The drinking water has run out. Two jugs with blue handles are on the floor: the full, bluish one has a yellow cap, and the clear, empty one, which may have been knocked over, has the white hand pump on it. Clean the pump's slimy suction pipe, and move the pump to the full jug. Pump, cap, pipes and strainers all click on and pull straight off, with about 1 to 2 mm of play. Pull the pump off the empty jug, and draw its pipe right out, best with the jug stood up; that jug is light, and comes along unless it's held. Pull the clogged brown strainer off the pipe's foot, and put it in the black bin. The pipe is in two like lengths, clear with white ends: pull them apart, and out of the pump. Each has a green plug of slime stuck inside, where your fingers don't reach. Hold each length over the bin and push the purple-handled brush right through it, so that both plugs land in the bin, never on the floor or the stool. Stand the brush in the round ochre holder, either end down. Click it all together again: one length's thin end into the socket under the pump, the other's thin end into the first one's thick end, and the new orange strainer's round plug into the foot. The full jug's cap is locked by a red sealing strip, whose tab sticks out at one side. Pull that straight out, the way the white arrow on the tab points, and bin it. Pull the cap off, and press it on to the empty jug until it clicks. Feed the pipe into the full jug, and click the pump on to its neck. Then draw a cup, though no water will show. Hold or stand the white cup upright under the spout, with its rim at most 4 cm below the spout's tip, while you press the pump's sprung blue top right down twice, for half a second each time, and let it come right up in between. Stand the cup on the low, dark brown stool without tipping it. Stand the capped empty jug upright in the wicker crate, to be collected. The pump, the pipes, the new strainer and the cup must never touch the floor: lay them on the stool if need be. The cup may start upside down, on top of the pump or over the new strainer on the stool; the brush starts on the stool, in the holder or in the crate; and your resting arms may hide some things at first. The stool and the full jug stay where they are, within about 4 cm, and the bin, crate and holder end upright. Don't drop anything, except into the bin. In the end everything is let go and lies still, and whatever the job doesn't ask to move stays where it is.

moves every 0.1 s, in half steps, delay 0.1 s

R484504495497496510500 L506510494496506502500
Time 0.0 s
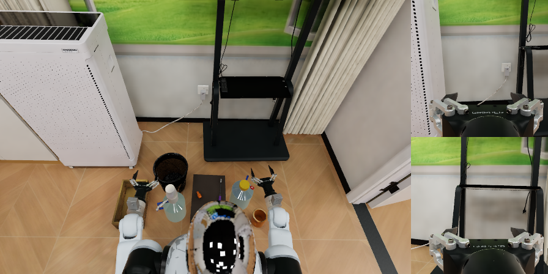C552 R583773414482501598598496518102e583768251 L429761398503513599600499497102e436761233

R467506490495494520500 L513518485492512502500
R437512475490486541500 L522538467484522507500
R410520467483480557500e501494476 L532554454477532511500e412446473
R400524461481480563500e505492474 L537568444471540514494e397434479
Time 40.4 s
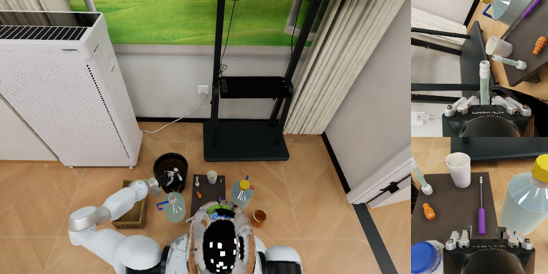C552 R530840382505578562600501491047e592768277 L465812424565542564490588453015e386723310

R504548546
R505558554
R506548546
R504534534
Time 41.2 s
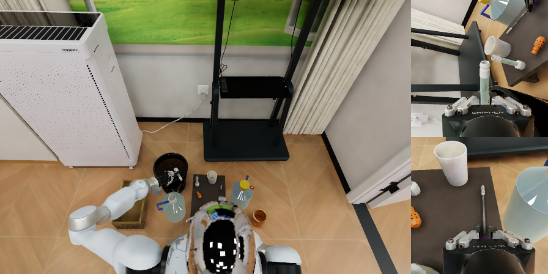C552 R531853393506578562599501490012e587769285 L466812424565543563488587452015e386723310

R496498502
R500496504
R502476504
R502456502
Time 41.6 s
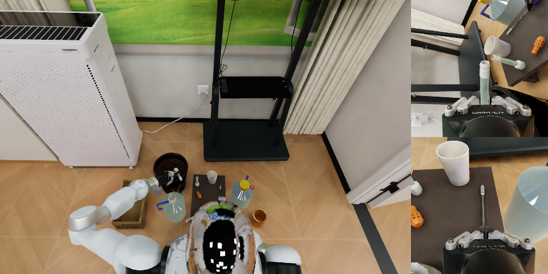C552 R531852393505578562600501491004e588768285 L466812424565543563488587452015e386723310

R495426478496498504500
R491408450492494508500
R486406417489488517500
R486416393483484521500
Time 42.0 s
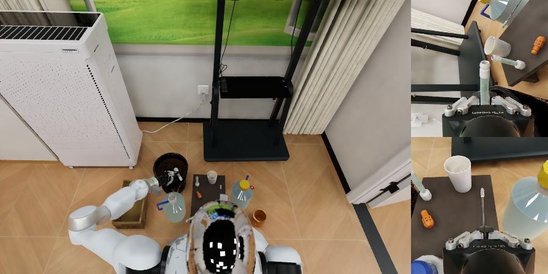C552 R530838386500581558600504494004e595766281 L466812424565543563488587452015e386723310

R484416385481484521500e586458461
R478412389483484523500e585450477
R455402410481480523500
R438398425477478523500
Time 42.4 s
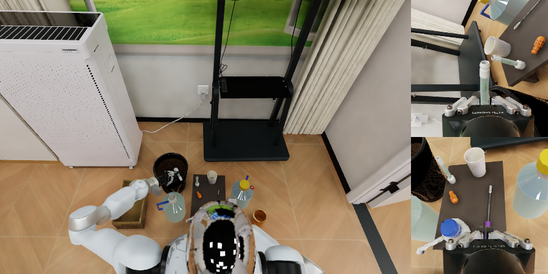C552 R526821364481587545598520503004e609759275 L466812424565543563488587452015e386723310

R416392470481480525500e506490566
R406396503483482525500e490494605
R400404531485484521500
R392410542485484519500
